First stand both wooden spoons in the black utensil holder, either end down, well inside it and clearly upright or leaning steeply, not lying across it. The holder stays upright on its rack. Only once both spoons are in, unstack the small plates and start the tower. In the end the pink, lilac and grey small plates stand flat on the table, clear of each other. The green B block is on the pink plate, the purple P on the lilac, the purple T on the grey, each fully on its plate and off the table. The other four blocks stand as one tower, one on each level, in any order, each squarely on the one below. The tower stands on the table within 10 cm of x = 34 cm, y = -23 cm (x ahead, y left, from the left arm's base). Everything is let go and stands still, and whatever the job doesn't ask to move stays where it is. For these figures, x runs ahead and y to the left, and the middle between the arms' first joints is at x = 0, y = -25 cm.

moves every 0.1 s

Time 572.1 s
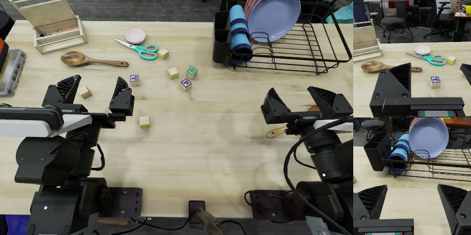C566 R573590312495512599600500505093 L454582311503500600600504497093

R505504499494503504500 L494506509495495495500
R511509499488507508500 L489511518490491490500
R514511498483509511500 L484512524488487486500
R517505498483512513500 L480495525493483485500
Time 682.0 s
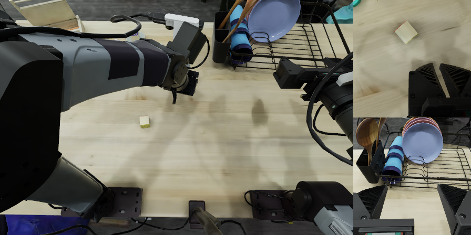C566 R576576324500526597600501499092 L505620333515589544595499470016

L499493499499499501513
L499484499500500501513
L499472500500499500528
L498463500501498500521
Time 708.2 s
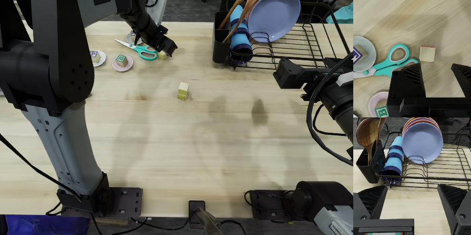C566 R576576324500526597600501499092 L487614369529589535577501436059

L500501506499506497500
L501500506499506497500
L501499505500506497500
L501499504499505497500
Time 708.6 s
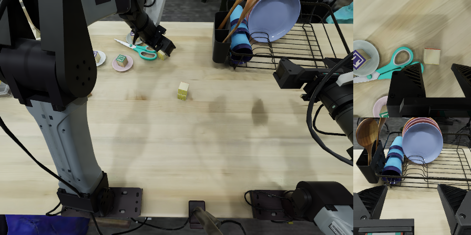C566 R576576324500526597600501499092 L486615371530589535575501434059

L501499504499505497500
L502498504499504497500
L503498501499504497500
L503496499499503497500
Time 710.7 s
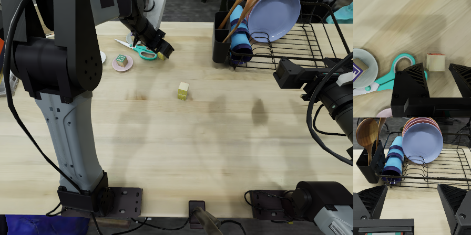C566 R576576324500526597600501499092 L487622374534589532572498430051

L502521503
L502515503
L502512502
L502511500
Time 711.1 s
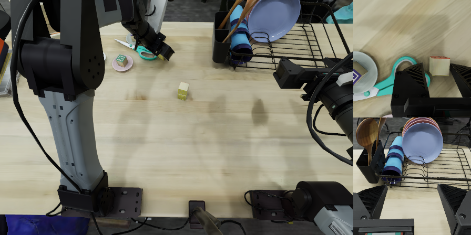C566 R576576324500526597600501499092 L487625375534588533572498430051

L501511498
L501510497
L501510496
L501509497
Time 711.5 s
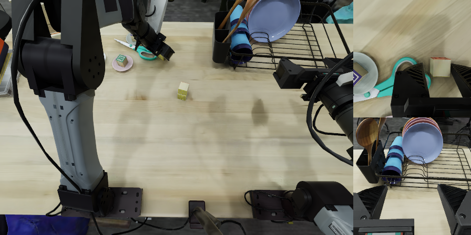C566 R576576324500526597600501499092 L487625375534588533572499430051

L501509497499499501494
L501508497499499501494
L501505499500499501488
L500502500500499501488
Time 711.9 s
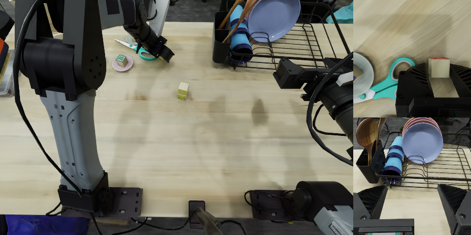C566 R576576324500526597600501499092 L488627374534588532571498430039

L499500501500499500488
L498499501500499500488
L499499501500500500488
L499499501500500500488
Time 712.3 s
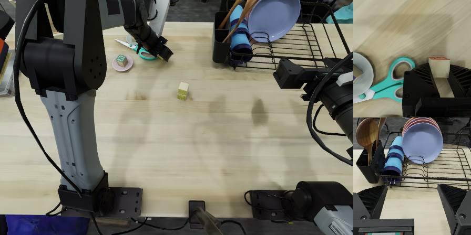C566 R576576324500526597600501499092 L488628374533589532572499430028

L499499501500500500494
L499499500500500500494
L499490500500500500494
L500481500500500500504
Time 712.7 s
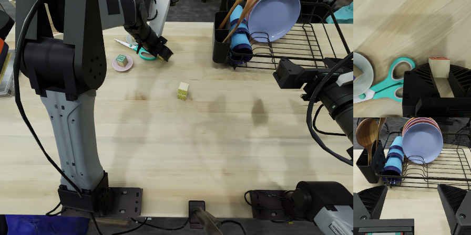C566 R576576324500526597600501499092 L488627374533589532572498430028

L500466498
L501451497501499500500
L503448486501495500500
L504446474502492499500
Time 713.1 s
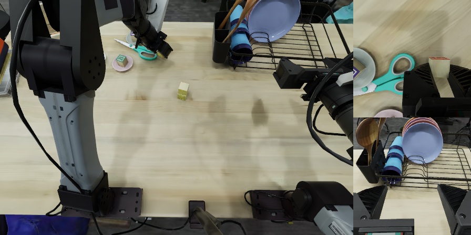C566 R576576324500526597600501499092 L487622373532590531574497432028

L507450463503489499500
L509459456502487499500
L508469458503485499500
L506474462503484499500
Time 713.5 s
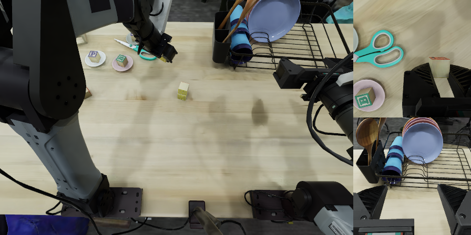C566 R576576324500526597600501499092 L490613359528590533579497439028

L504474464504483499500
L504471466505482499500
L503473479506486499500
L503476478506487499500
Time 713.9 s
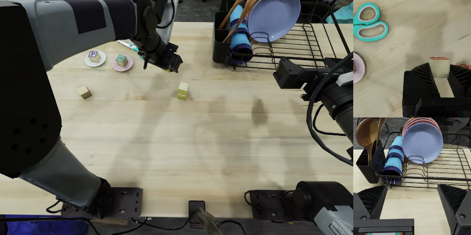C566 R576576324500526597600501499092 L494609345523591536587497451028

L502481476505487499500
L500485469504486499500
L502483473504488499500
L501484480505489499500
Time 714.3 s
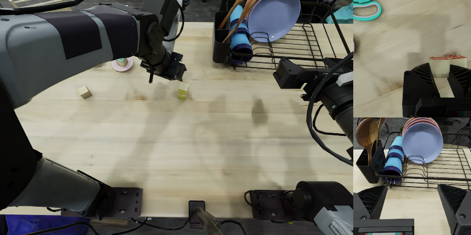C566 R576576324500526597600501499092 L495608336519591538592498460028

L499488486505491499500
L497492487504492500500
L497491490504493499500
L498489493505495499500
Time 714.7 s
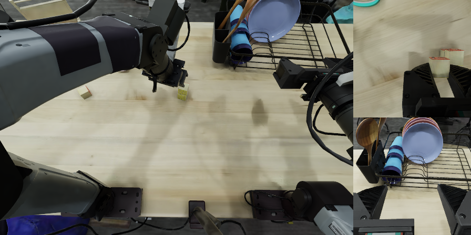C566 R576576324500526597600501499092 L495609331516591538594498466028

L498488494505495499500
L499488494505496499500
L499488496505497499500
L499489497505497499500
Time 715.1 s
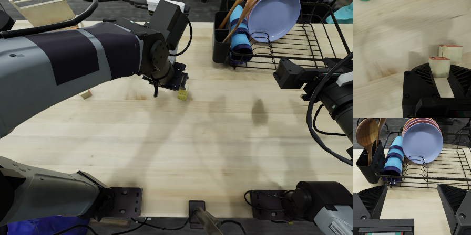C566 R576576324500526597600501499092 L496609328515591539595498469028

L499489497505497499500
L499488498505498499500
L498488500505499499500
L498487502505499499500
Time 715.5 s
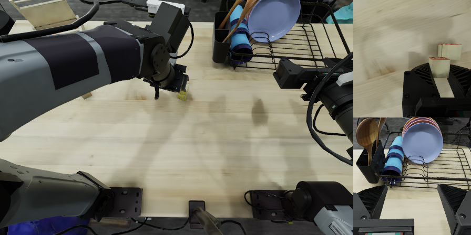C566 R576576324500526597600501499092 L496610327514591539595498470028

L497488502505499499500
L497488502505499500500
L497488502505499500500
L498489502504499500500
L499493501
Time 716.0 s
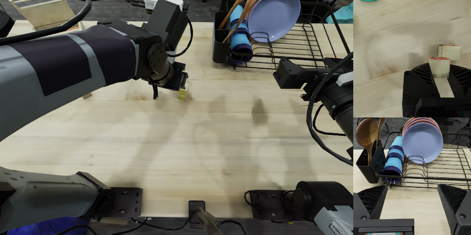C566 R576576324500526597600501499092 L495607328514589543596499470028

hold
hold
hold
L508503501
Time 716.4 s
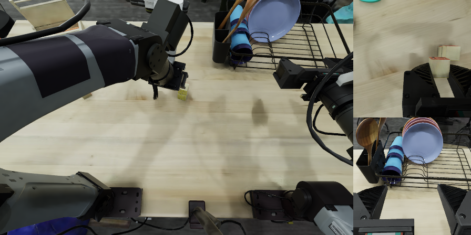C566 R576576324500526597600501499092 L495606328514589544596499471028

L517505502
L524507504
L527508508499501500500
L524506511
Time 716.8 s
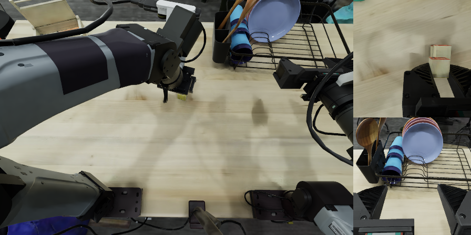C566 R576576324500526597600501499092 L502609327514590542595500468028

L520505513
L513506511
L509508510
L506507509
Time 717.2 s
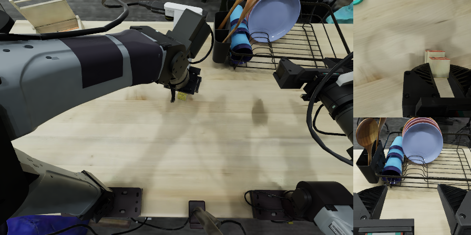C566 R576576324500526597600501499092 L505611328515589543595499469028

L504508507
L503508505
L502509503
L501510501
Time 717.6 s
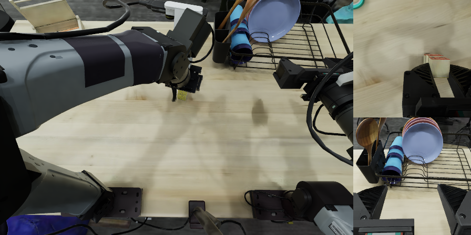C566 R576576324500526597600501499092 L506611330516588544595499469028

L500510500
L499510500
L499510500
L499510500
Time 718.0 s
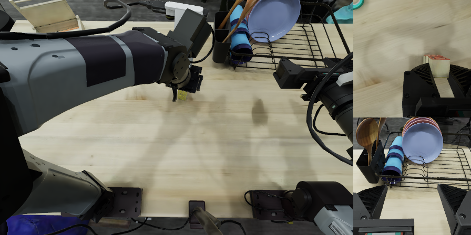C566 R576576324500526597600501499092 L506611330516588544595499469028

L499509500
L499505500499500500518
L500501500500500500518
L499501499500500500512
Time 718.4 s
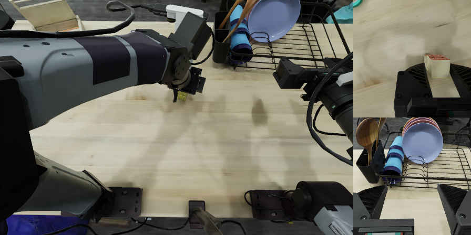C566 R576576324500526597600501499092 L506613330515589543595499469045

L500501499
hold
hold
L500490500
L500481500
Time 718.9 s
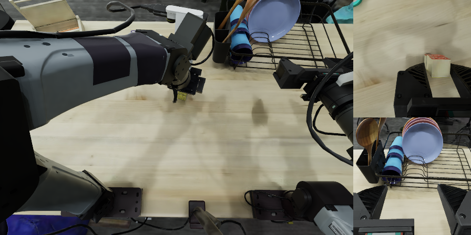C566 R576576324500526597600501499092 L506613329515589543595499469045

L500464500500500500511
L501446501501500499511
L495443502502498499510
L486449498501496499500
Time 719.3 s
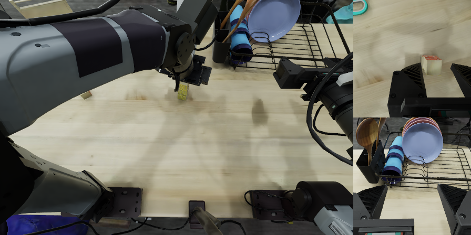C566 R576576324500526597600501499092 L507602331515588544595499469058

L469470494500492500500
L456486493499488501500
L459493494499489501500
L458498493499489501500
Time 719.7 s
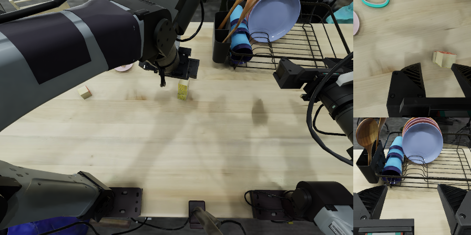C566 R576576324500526597600501499092 L497598331511589545598499479059

L459500495499488501500
L453501496500486500500
L466497497501490500500
L466496498502490499500
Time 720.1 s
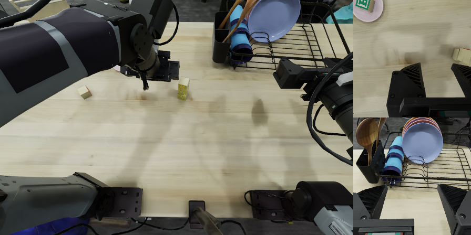C566 R576576324500526597600501499092 L484601330504590544600500492059

L465495499502489499500
L458498499502487499500
L469495500503490499500
L470496500503491499500
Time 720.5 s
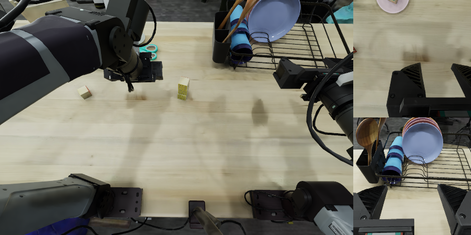C566 R576576324500526597600501499092 L472603329498590543600500504059

L467496502503490499500
L458497502503487499500
L469496502503491499500
L472496501504492499500
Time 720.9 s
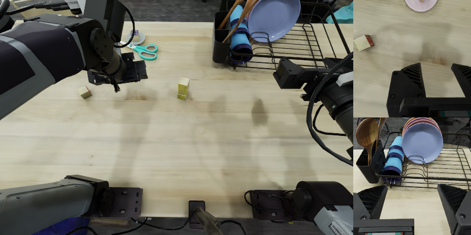C566 R576576324500526597600501499092 L461605329492590542599500517059

L469496501504491499500
L461498501504489499500
L471495502503492500500
L473496502503493500500
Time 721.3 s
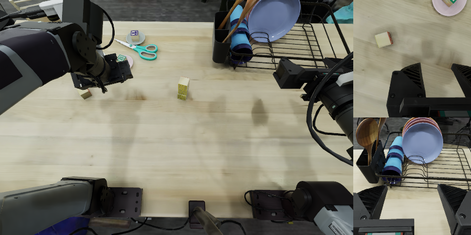C566 R576576324500526597600501499092 L450607329487590542596500530059

L470497502503493500500
L460500502503490500500
L471500501502493499500
L474504502502493499500
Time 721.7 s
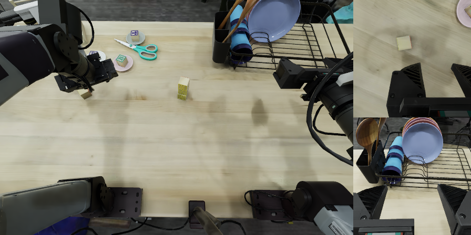C566 R576576324500526597600501499092 L438607328481589541591500541059

L475507502501493499500
L472511502501492499500
L473510501501493499500
L480508502502495499500
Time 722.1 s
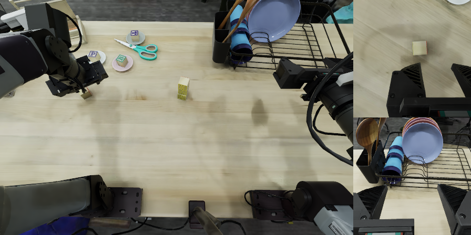C566 R576576324500526597600501499092 L429611328477589539586500550059

L485506504502496499500
L489506504502497499500
L491505504501498499500
L492504502501498499500
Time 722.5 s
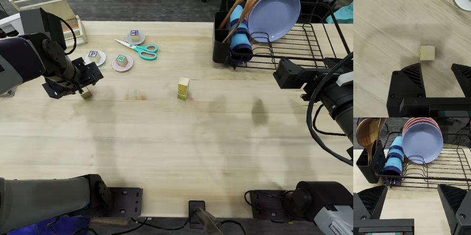C566 R576576324500526597600501499092 L425613329475589538584500554059

L492504502501498499500
L493503502501498499500
L495502502
L496502501501498499500
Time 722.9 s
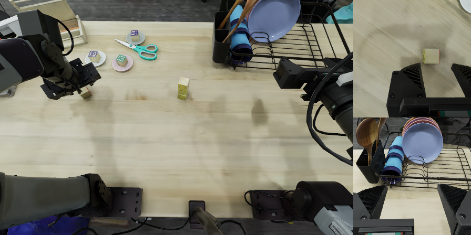C566 R576576324500526597600501499092 L422614329474589538583500556059

L496502501
L497502501
L498502500
hold
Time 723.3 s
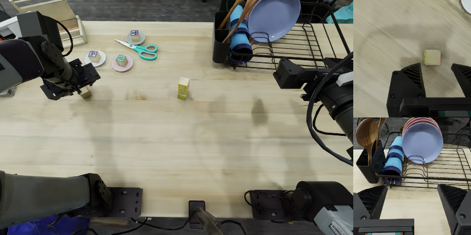C566 R576576324500526597600501499092 L422615329474589538582500557059

hold
hold
L498507502501499499494
L498513503500500499494
L498521504500500499493
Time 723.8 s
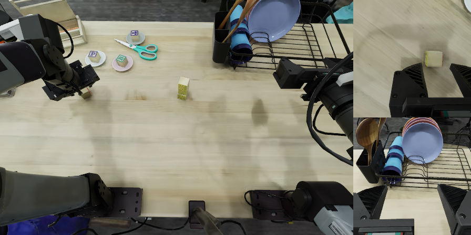C566 R576576324500526597600501499092 L421618329474589537582500557054

L498524506
L497521507
L497516509
L497510510504501500500
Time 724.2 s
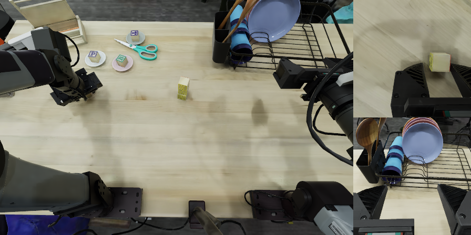C566 R576576324500526597600501499092 L420626329474590536581501558051

L498506509503501500500
L499504507
L500502506
L501501504
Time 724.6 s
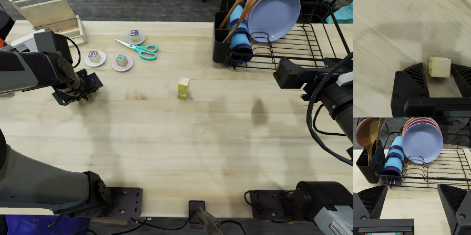C566 R576576324500526597600501499092 L420627331473589537581500558051

L501500503
L501500502
L501501502
L502501501501501499494
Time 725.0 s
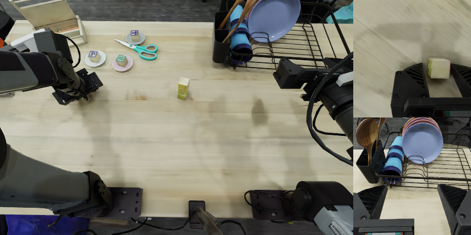C566 R576576324500526597600501499092 L420627331474589538581500558050

L501501501500501499494
L501500500500501500488
L500500500500501500488
L500499500500501500488
